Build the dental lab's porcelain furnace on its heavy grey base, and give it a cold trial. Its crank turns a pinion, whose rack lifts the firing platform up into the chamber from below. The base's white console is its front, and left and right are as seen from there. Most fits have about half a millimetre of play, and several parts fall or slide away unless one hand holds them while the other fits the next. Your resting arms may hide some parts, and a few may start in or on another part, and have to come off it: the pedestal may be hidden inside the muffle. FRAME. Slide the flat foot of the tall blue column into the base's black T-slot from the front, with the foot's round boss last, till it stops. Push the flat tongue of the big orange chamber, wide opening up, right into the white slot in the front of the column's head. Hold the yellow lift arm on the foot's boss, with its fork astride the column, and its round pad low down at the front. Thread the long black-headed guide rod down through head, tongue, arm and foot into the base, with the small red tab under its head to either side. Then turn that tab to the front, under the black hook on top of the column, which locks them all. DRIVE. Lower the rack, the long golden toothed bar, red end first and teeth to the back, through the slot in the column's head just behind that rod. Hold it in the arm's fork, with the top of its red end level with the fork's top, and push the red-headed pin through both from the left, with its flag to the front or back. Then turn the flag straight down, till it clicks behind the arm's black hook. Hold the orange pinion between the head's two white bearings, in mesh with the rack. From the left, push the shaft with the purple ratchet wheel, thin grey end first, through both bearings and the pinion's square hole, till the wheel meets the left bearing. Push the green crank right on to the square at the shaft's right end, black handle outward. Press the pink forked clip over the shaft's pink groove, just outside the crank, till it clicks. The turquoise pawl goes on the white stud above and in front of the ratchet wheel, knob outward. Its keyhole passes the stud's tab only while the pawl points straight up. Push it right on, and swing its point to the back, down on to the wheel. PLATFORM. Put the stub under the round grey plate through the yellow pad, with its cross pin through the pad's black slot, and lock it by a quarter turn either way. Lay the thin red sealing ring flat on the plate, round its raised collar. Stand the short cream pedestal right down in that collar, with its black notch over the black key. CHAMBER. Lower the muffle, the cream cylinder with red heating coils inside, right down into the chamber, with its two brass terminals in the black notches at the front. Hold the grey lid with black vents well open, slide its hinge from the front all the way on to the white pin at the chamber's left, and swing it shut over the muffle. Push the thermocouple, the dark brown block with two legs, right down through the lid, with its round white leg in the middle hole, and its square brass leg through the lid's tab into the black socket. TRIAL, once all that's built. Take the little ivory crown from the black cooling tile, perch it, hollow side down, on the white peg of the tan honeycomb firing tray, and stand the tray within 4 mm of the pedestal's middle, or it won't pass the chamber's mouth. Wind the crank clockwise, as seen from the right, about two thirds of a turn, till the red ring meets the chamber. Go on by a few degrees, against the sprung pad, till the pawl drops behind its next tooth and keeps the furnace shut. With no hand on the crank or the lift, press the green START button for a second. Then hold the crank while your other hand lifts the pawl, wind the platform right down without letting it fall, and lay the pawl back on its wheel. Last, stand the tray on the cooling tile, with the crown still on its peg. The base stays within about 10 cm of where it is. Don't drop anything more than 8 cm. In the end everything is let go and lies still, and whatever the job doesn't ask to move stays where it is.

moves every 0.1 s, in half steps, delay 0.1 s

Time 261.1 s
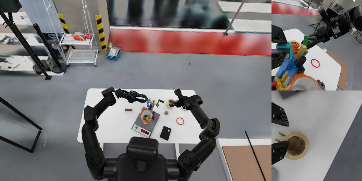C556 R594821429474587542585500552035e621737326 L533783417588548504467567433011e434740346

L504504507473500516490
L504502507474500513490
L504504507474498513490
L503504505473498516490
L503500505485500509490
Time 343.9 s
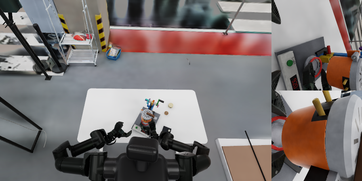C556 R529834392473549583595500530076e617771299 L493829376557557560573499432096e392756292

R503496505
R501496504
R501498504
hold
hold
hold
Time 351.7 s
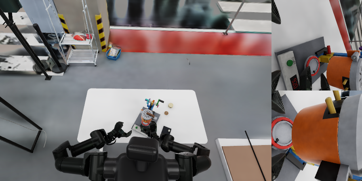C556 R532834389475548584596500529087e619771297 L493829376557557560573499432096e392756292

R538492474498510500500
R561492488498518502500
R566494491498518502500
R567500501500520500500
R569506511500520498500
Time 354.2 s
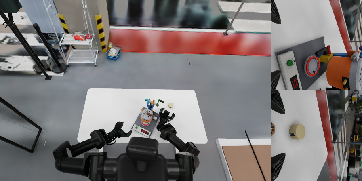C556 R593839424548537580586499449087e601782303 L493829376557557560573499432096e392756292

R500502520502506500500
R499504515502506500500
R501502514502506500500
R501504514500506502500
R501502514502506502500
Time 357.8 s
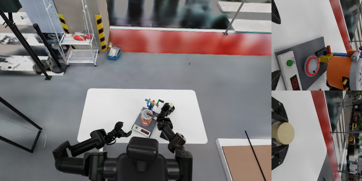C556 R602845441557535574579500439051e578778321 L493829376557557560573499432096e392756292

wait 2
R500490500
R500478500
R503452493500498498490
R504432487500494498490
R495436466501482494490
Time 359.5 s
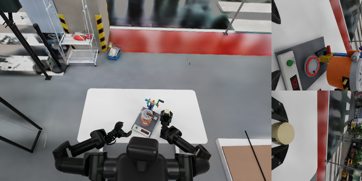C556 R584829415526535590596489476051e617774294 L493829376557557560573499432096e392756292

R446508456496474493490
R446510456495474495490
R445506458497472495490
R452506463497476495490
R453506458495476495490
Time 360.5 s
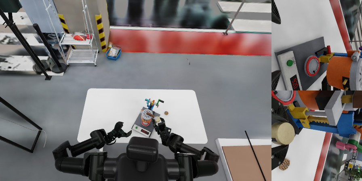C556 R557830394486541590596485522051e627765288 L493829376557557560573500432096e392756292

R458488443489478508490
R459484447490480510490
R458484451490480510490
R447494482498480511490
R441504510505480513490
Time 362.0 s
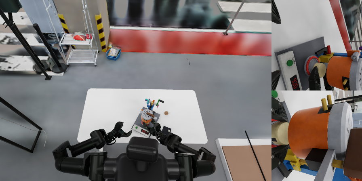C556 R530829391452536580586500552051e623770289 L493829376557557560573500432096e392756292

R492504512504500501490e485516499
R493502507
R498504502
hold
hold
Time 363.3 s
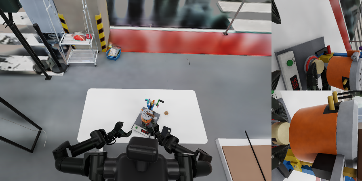C556 R530832393456533584588499547051e618774288 L493829376557557560573500432096e392756292

R499514496
R499514496
R499512496
R499512496
R501512496
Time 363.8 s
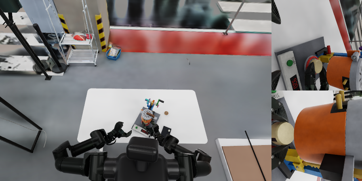C556 R530834393456533584588499547051e618775288 L493829376557557560573500432096e392756292

R501510496
R500500500500500500490
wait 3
R500496500
R500490500
R500482500
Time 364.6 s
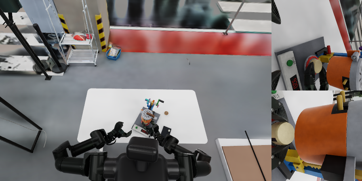C556 R529834393456533584588499547051e617776288 L493829376557557560573500432096e392756292

R500472502
R503478504
R503490504
R503498504
R503498504
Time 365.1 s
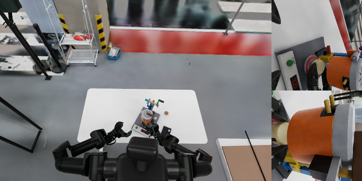C556 R529831393456533584588499547051e619774288 L493829376557557560573500432096e392756292

R502498502
R502498502
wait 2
R502504500
R504510497
R504514497
R499516494
R495512495
R495512495
R495512495
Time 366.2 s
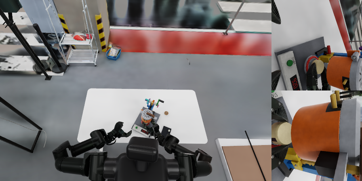C556 R530832393457533584589499546051e618775288 L493829376557557560573500432096e392756292

R497512495
R496512493
R496512493
R495512493
R496510493
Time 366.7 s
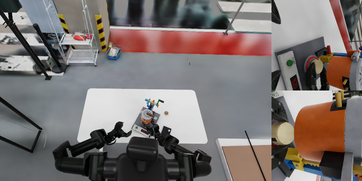C556 R530834393457532584589499546051e618775288 L493829376557557560573500432096e392756292

R496510493
R496510493
R496510493
R496508493
R496508493
R497506495
R499506494
R499506494
R497504495
R497500495
R497500496
R498494500
R496496501
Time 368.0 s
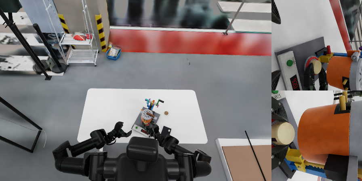C556 R530835392457533584589499546051e617776288 L493829376557557560573500432096e392756292

R496498501
R498500500
R496502501
R498502498
R498504498
R498504498
R498506498
R500506498
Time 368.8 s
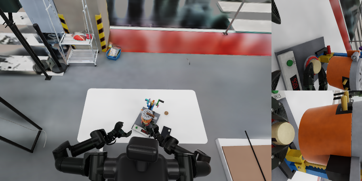C556 R529835393456532584589499546051e617776288 L493829376557557560573500432096e392756292

R499506496
R499506496
R499506496
R499504496
R499504496
R499506496
R499506496
R500504498500490500490
R498502498500482500490
R500502498498488498490
hold
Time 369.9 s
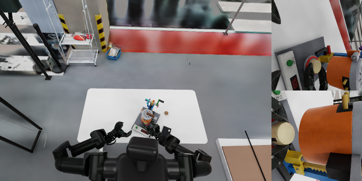C556 R529835393450532581585499553052e618775288 L493829376557557560573500432096e392756292

hold
hold
hold
R500500500500500500514
R500496502500500500512
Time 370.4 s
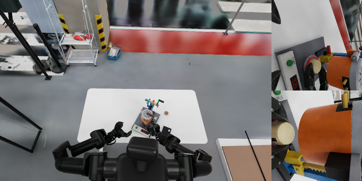C556 R529835393450532580585499553052e618774289 L493829376557557560573500432096e392756292

R500496502500500500510
R503494505
R504494507
R504494507
R504494507
R504494507
R503494505
R503496505
R503496504
R501496504
R500496502
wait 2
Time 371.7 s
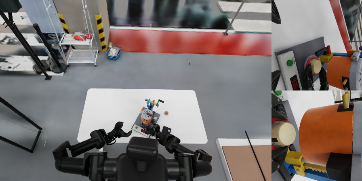C556 R529835392450533580585499553062e619774289 L493829376557557560573500432096e392756292

hold
R505494493
R511492484
R527486462
R539482448496502499500
R535488452
R546498466491506496500
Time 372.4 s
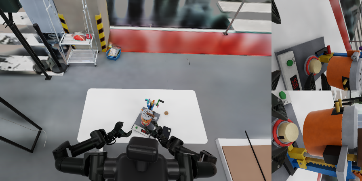C556 R535831386451533580585499552062e625768285 L493829376557557560573500432096e392756292

R564506473485512495500
R569506478482514493500
R569506478480514494500
R569504478480514494500
R566502481482514493500
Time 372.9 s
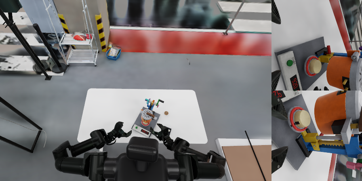C556 R548832380460545580590502543062e633759282 L493829376557557560573500432096e392756292

R565504477482514493500
R566506475480514492500
R568506472480514492500
R566504473482514491500
R565508469482514491500
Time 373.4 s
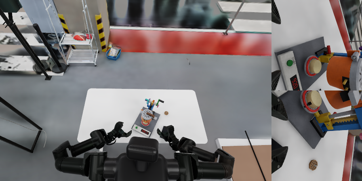C556 R568833374476562574596503529062e639745280 L493829376557557560573500432096e392756292

R559506468482512493500
R538504478489508494500
R531502482493506495500
R529502480491508498500
R531502480491508498500
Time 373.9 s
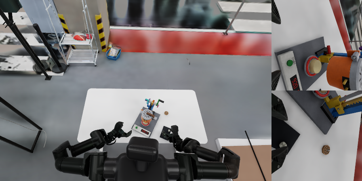C556 R578834369485571569598501520062e642737280 L493829376557557560573500432096e392756292

R523500483494506499500
R520502488496504499500
R516502489496504499500
R512502489496504499500
R512502489496504499500
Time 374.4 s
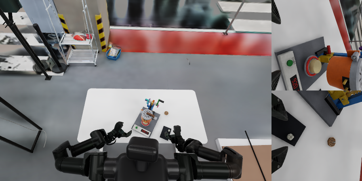C556 R585834365490575566599501514062e643731279 L493829376557557560573500432096e392756292

R512502489496504499500
R512502489
R507502493
R501502494
R497502495
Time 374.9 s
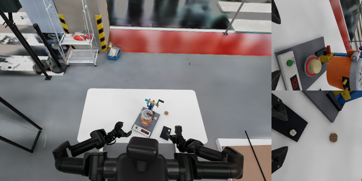C556 R588834364493576565599500512062e643729279 L493829376557557560573500432096e392756292

R497502496
R499504496
R497504496
R499502496
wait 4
R500502502498492500478
R501504504498486500478
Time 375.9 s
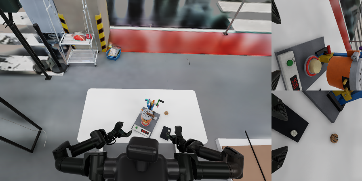C556 R587834363492576564599500512062e643729279 L493829376557557560573500432096e392756292

R509504513502476498483
R507504517502466498493
R514506518502464498500
R514504520504464497500
R513506516502464498500
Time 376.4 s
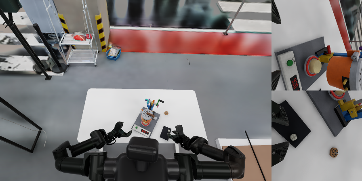C556 R586837364473577558592502540040e643727279 L493829376557557560573500432096e392756292

R512506518502464498500
R512504520502466500500
R510506518502466500500
R510506520504464497500
R506506521504464499500
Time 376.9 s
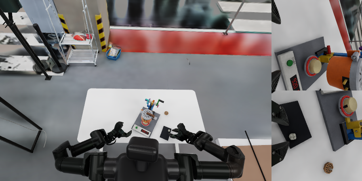C556 R588839366457577547575502566040e643728280 L493829376557557560573500432096e392756292

R500510522502480500500
R494514522
R487512517
R491510514
R493508514
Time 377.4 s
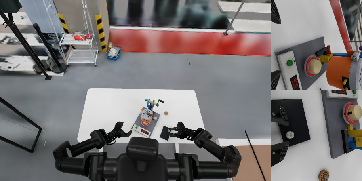C556 R587843369450577539563501578040e642736282 L493829376557557560573500432096e392756292

R493508514
R492508512
R494506511
R498502509
R499500506
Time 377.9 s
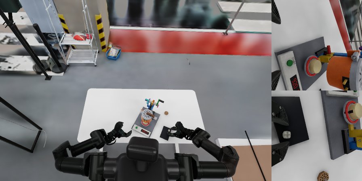C556 R585846370450577540563501578040e641739283 L493829376557557560573500432096e392756292

R501498506
R501498506
R503498505
R503498504
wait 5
R500500502500498500460
R500500502500498500460
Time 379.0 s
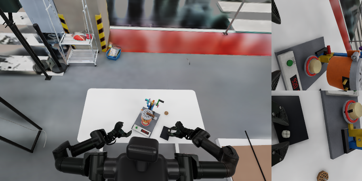C556 R585846371450577540563501578035e641740283 L493829376557557560573500432096e392756292

R500500500500500500471
R498502498500500500484
R498502498500500500484
R500502498500500500484
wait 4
R500490498
R500482500
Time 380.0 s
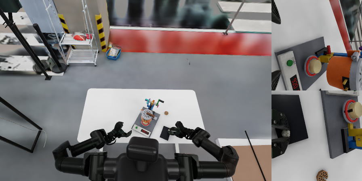C556 R585845371450577540563500578017e641739283 L493829376557557560573500432096e392756292

R502458508
R503436518502504500490
R503444548505510503490
R505472568503514505490
R499484569503514505490
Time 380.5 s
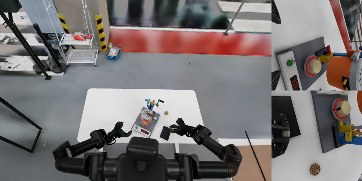C556 R585836376451576542566501575017e642736283 L493829376557557560573500432096e392756292

R495488570503514505490
R497494576502514508490
R494494573502514508490
R494492573499512504490
R495490576496512503490
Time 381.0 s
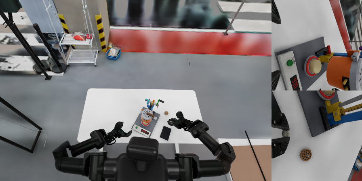C556 R585836392453574548575505566017e637746290 L493829376557557560573500432096e392756292

R494486575498510502490
R494482573500510498490
R499480567501512494490e471530538
R497478560503510495490e474524534
R497482545502508498490
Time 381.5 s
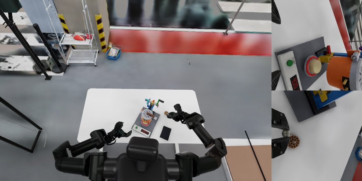C556 R585834409460576551581504558017e631754300 L493829376557557560573500432096e392756292

R500500533
R499510525502502498490
R499516515
R498512513
R500510512502502498490
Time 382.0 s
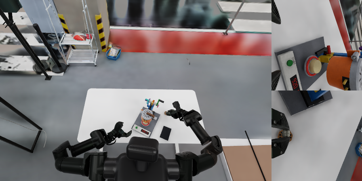C556 R585835415463577552583502556017e627757305 L493829376557557560573500432096e392756292

R498510511
R498510511
R500510510
R500506508
R499502504
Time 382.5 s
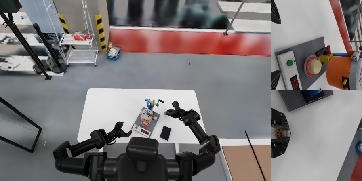C556 R585838417464577553584501555017e625758306 L493829376557557560573500432096e392756292

hold
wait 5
R502504500
R502508498500502498490
R502512498
R499512496
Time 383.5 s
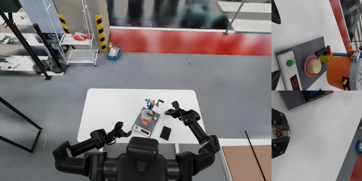C556 R585839418465577554584500554017e624759307 L493829376557557560573500432096e392756292

R500512498
R502512498
R499512496
R499514496
R499514496
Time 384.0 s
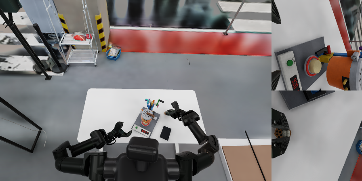C556 R585841418465577554584500554017e624760307 L493829376557557560573500432096e392756292

R499512496
R500510498
R500510498
R500510498
R499510496
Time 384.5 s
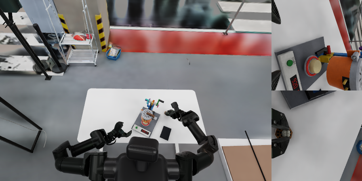C556 R585843418465577554584500554017e623760307 L493829376557557560573500432096e392756292

R499506496
R501506496
R501506496
R501506496
R501506496
R500500500
hold
R500498500
hold
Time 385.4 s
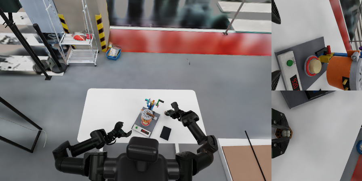C556 R585843418465577554584500554017e623761307 L493829376557557560573500432096e392756292

hold
R500498500500500500540
R500496502500500500540
R500494502502500500540
R498496502502500500522
R501496504500500500509
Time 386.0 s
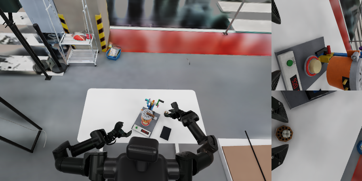C556 R585843418465577553584500554056e623760307 L493829376557557560573500432096e392756292

R501496504
R501496504
hold
hold
R500500502507504505500
R500500502514506507500
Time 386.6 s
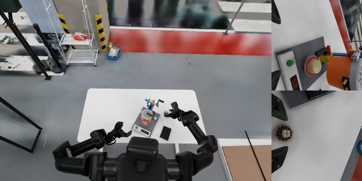C556 R585842419465576555584500554061e623761306 L493829376557557560573500432096e392756292

R503510495518510509500
R503510495525514511500
R500514492525516515500
R502518489525516515500
R503516493525516513500
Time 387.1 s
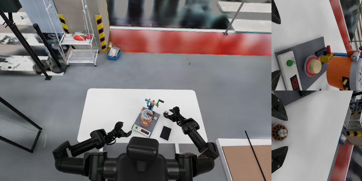C556 R584842420465558573590498544061e623766297 L493829376557557560573500432096e392756292

R502518491525516513500
R501516494525516515500
R501518494525516515500
R499520496514510507500
R499522494
